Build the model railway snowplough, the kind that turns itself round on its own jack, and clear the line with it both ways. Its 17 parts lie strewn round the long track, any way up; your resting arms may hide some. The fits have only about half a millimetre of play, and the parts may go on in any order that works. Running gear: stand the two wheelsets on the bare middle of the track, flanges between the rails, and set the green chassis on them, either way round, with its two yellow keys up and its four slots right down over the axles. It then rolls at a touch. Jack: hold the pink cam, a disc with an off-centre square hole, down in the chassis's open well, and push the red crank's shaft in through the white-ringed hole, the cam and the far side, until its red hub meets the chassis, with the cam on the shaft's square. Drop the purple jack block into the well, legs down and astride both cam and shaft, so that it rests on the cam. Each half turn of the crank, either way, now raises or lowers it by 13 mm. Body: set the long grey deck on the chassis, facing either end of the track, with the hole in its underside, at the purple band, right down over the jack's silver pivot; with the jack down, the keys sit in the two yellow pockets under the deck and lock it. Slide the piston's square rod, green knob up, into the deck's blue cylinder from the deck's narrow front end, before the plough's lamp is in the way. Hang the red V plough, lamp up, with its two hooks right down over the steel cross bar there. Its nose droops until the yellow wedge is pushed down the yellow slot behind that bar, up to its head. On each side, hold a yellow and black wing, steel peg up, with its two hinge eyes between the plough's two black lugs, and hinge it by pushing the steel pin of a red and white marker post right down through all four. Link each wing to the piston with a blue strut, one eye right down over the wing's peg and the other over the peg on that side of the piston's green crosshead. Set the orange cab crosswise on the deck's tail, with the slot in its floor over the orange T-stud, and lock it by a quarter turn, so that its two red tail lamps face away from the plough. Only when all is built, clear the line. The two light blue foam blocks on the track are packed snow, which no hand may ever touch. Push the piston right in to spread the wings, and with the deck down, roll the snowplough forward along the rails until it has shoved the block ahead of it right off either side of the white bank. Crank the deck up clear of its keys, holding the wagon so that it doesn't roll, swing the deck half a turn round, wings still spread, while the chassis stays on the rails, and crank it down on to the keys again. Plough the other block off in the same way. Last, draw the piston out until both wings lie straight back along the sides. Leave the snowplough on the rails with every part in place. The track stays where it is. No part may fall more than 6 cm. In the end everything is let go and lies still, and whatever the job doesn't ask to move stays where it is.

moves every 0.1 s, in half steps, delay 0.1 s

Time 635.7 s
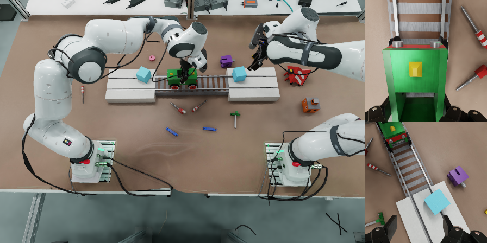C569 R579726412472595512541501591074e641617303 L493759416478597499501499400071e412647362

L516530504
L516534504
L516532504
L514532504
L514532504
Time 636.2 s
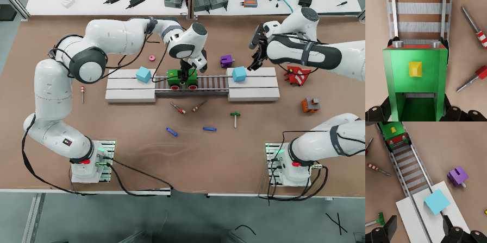C569 R579726412472595512541501591074e641617303 L494760416478598499501499400071e412648363

L514534504
L514534504
L514536504
L514538504
L514538504
L514538504
L514538504
L514538504
L512538504
L508538504
L502538504
L500500500500500500490
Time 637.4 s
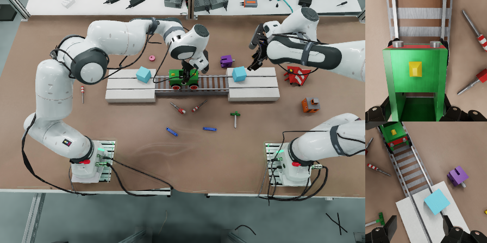C569 R579726412472595512541500591073e641617303 L496760416478598501500501400071e413648362

L500500500
hold
L500492500
L502472500
L502454502
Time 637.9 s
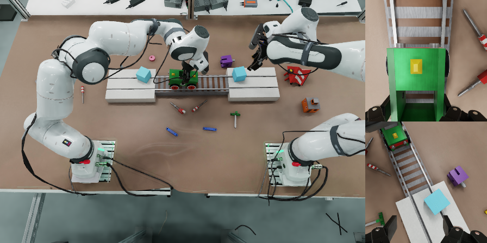C569 R579726412472595512541500591073e641617303 L496762416477597501500501400071e414649363

L502438502
L500424502
L498420500
L494420500
L490430500
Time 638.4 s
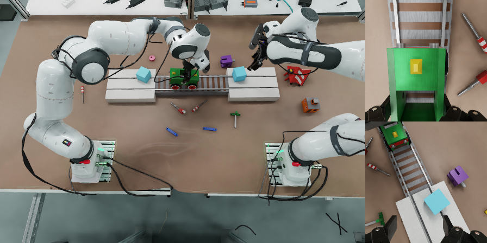C569 R579726412472595512541500591073e641617303 L497759416478598501500501400071e414649363

L488440500
L488450500
L488454500
L488454500
L488454500
